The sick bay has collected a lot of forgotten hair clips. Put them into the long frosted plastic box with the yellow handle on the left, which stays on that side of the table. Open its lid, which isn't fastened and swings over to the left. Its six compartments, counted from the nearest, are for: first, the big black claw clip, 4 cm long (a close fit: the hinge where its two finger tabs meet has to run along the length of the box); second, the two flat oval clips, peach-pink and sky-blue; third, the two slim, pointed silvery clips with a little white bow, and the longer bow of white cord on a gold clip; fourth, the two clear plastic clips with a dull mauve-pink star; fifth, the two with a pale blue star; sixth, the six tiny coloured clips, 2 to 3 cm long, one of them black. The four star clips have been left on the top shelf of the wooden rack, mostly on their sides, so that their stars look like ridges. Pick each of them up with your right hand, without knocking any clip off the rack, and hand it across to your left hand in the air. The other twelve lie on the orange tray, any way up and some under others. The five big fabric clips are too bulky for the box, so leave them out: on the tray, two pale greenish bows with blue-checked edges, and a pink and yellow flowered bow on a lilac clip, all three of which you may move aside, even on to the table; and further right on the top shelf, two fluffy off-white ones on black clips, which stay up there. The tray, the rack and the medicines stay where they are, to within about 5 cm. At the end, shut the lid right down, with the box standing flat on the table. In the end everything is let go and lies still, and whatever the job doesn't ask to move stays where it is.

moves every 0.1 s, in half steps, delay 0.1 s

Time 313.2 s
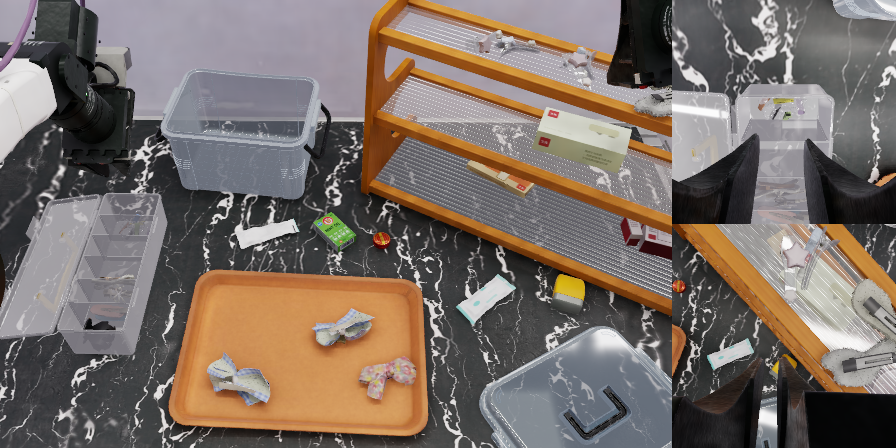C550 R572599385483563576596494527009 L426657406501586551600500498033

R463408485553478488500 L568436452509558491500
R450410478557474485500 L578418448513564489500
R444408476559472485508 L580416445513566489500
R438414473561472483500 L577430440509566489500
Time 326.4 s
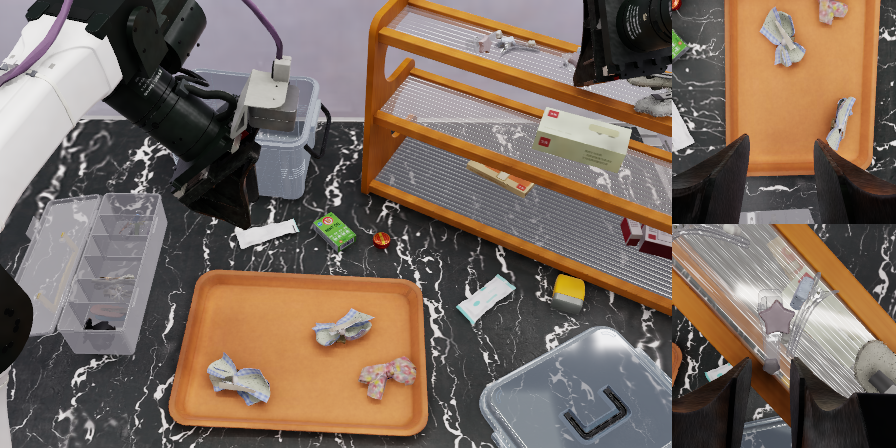C550 R572610400481569570597500526024 L479630365567574492496493400039

R502514500
R502514500
R502514498
R504514498496500498495
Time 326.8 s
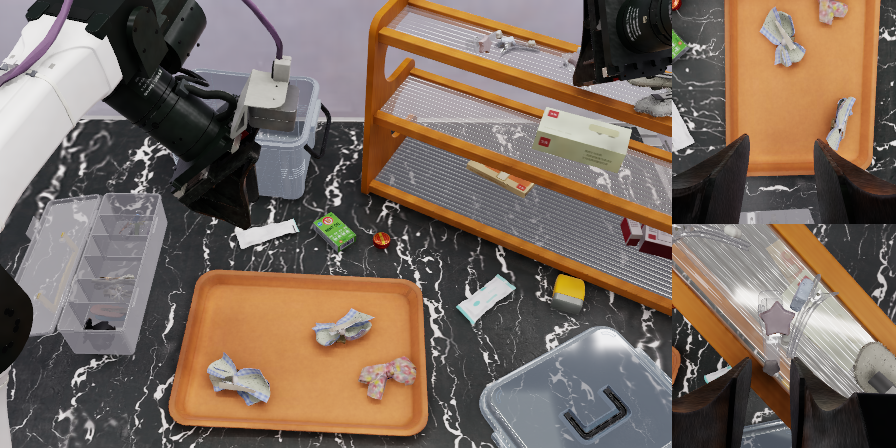C550 R572610400481568571597500526024 L479630365567574492496493400039

R504514498496500498495
R504514498496500498492
R504514498496502496492
R506514498496502496492
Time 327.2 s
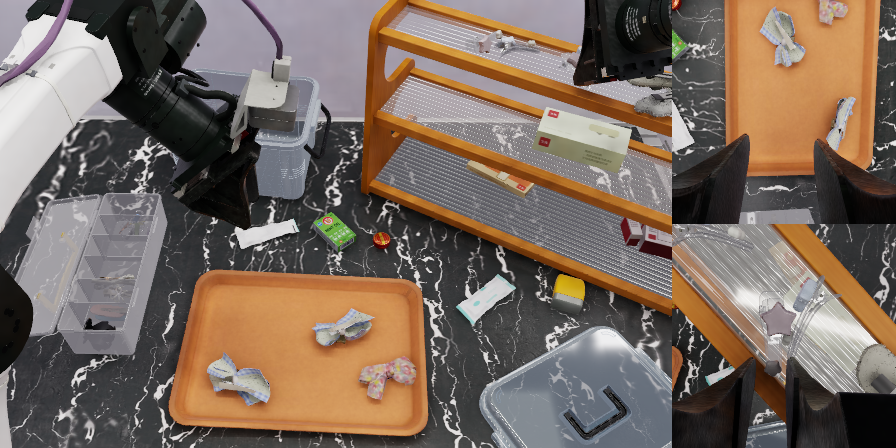C550 R571610400479567571596501527015 L479630365567574492496493400039

R506514498496502496494
R506514496496502496495
R506514496496502496495
R506514496496502496495
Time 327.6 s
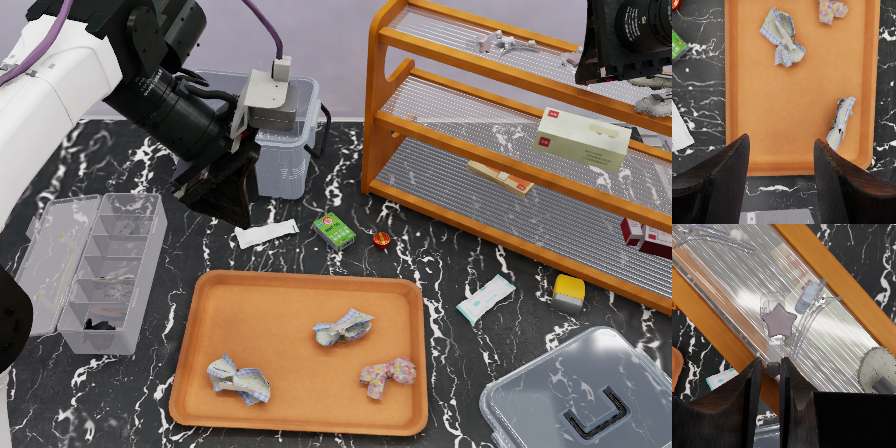C550 R571610400479567572596501527011 L479630365567574492496493400039

R506514496494502496495
R506514496494502496506
R506512496494502496500
R506512496494502496500
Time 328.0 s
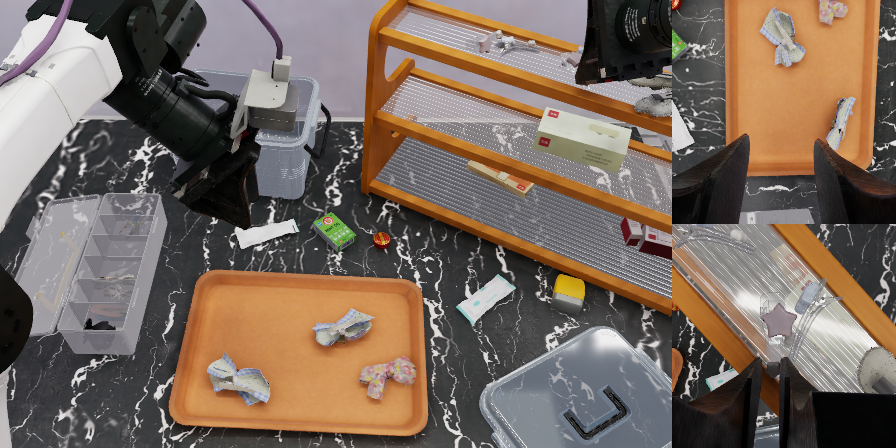C550 R571610400479567572596501527011 L479630365567574492496493400039

R506512496494502496500
R506512496494502496500
R506512496494502496500
R506512496494502496500
R506512496494502496500
R506512496494502496500
R506512496494502496500
R506512496494502496500
R506512496494502496500
R506512496494502496500
R506510496494502496500
R506508496494502496500
R506506496494502496500
R504504496494502498500
R502504496
R500504496
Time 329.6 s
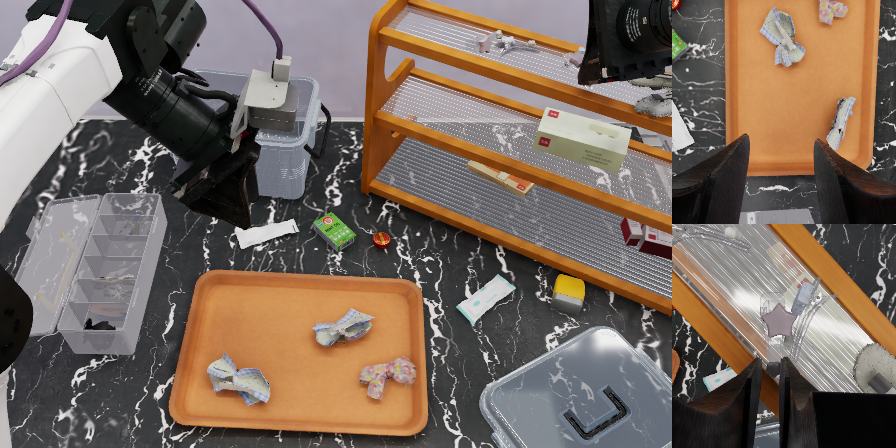C550 R572610400481567572597500526011 L479630365567574492496493400039

R500504496
R500504496
R500504496
R500504496
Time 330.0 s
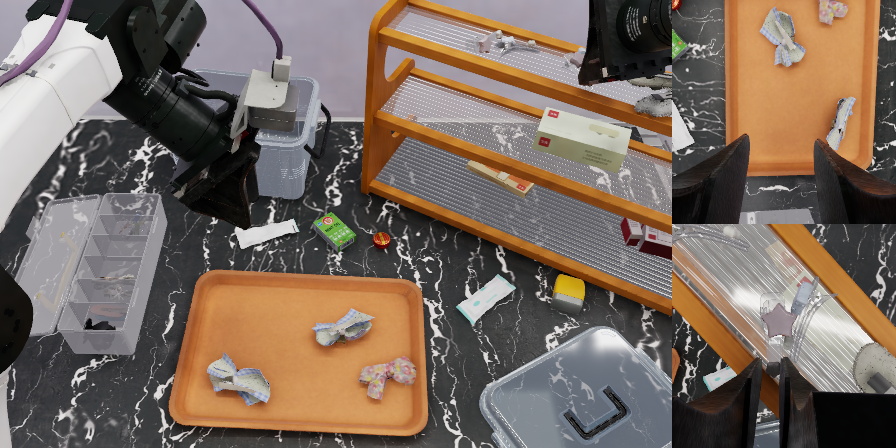C550 R572610400481568571597500526011 L479630365567574492496493400039

R498504496
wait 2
R500482494504500500500
R499464486508500501500
R500430474518500501500
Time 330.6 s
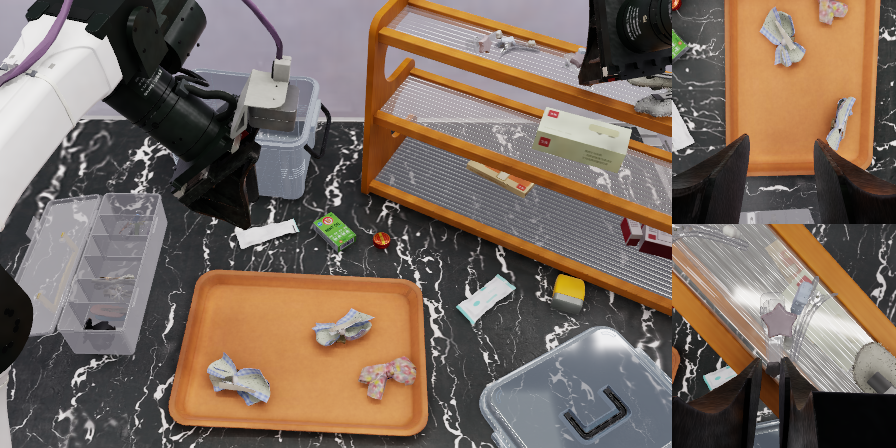C550 R572610400481568571597500526011 L479630365567574492496493400039

R499396464526498502500
R495370444536496501500
R490342427546492500500
R479346434548490502500
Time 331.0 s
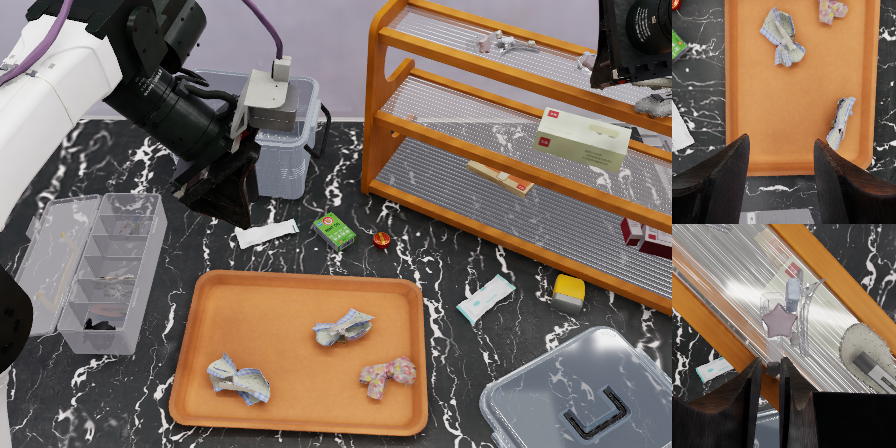C550 R575608397485570570597497523011 L479630365567574492496493400039

R474364456546490504500
R472390478544486500500
R471420490540482499500
R465430491542478495500
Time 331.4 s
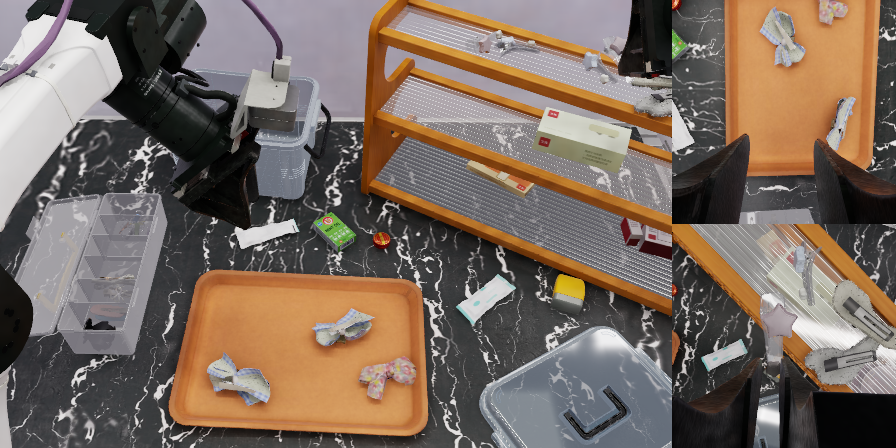C550 R575599387486565575597494523011 L479630365567574492496493400039

R461412487550476494500
R453390484561472491500
R449382484567470491500
R440390481569468488500
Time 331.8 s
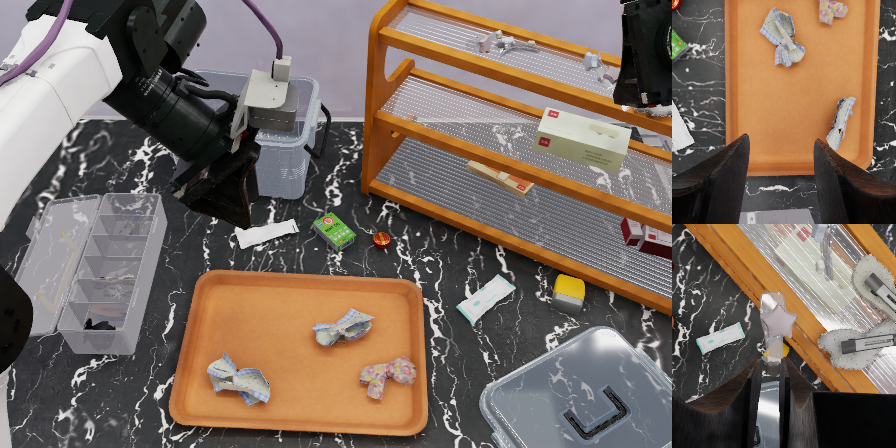C550 R574602382485565574595489529011 L479630365567574492496493400039

R434398481569466488500
R428406480569464486500
R428406478571464484500
R426408476575466484500
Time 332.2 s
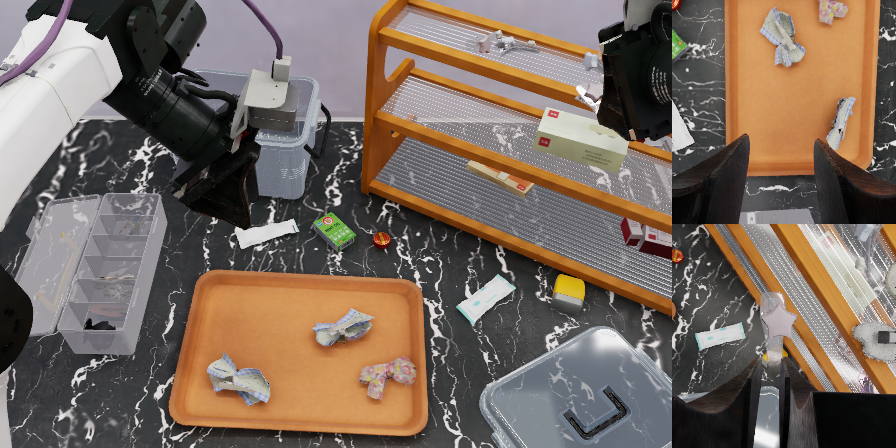C550 R567602374479559578589479540011 L479630365567574492496493400039

R422408474577464484500
R418414477579464484500
R414418481579464484500
R409426491579466486500
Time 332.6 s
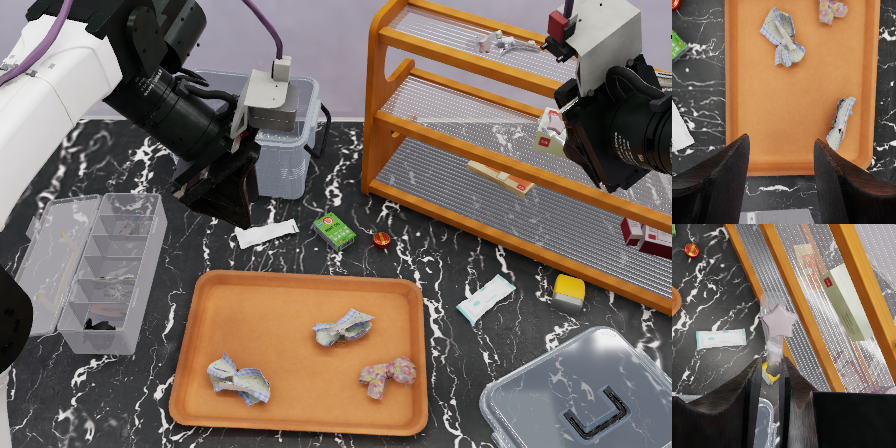C550 R557606366472551581578462551011 L479630365567574492496493400039

R407432497577466488500
R426422508570474496500
R429422514568476499500
R425422516568478502500
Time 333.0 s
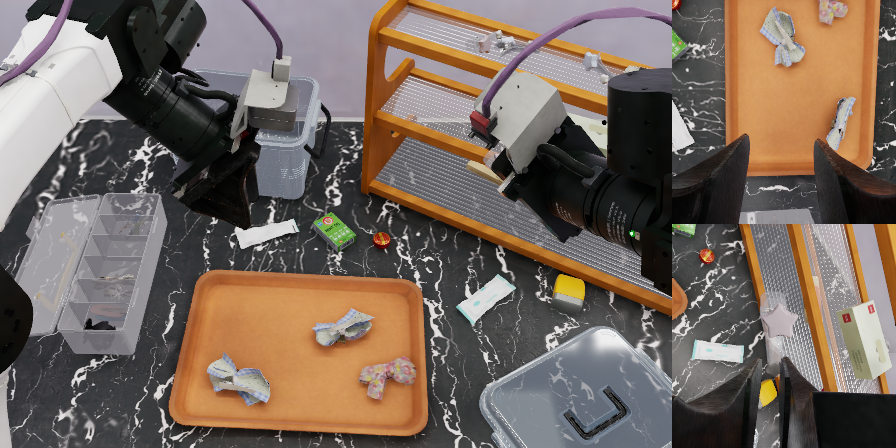C550 R545613363464543583561444556011 L479630365567574492496493400039

R419426513567476505500
R412434509567474505500
R413430511567474507500
R413428513567474507500
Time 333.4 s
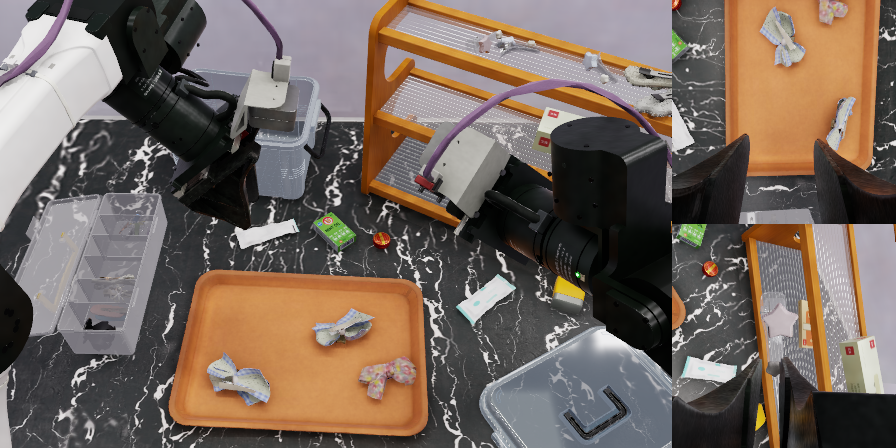C550 R537620363459539583549433556011 L479630365567574492496493400039

R407434512565472507500
R405436514563472507500
R408436509561472509500
R406436508561470511500
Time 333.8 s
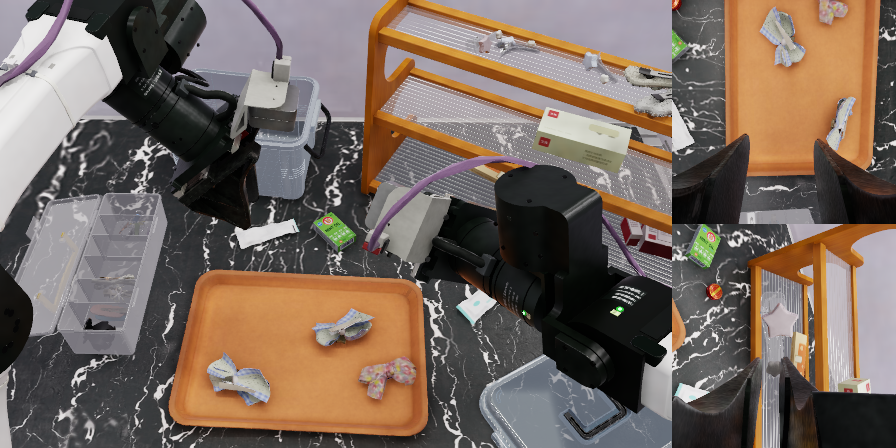C550 R524629363451534581532421552011 L479630365567574492496493400039

R404434506561470513500
R404432504561470515500
R402434502559470515500
R404430500559470515500
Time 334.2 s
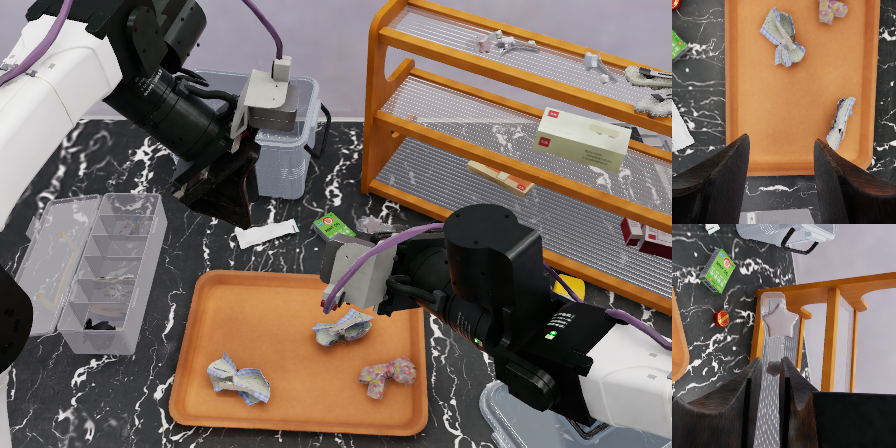C550 R514638364444531577517413547011 L479630365567574492496493400039

R408424499558470517500
R428410498552476522500
R435406495548476526500
R439402493546478526500
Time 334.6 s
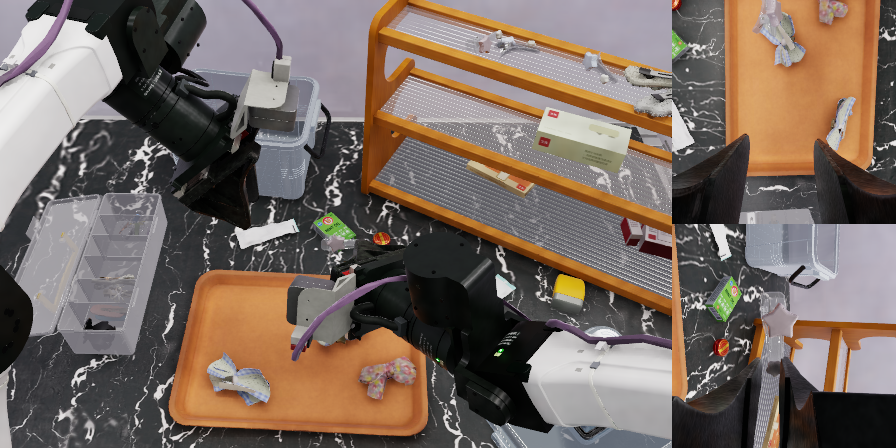C550 R506643365440527575506408539011 L479630365567574492496493400039

R437408491542478527500
R439416487538478525500
R447412486536478527500
R451406488534480529500
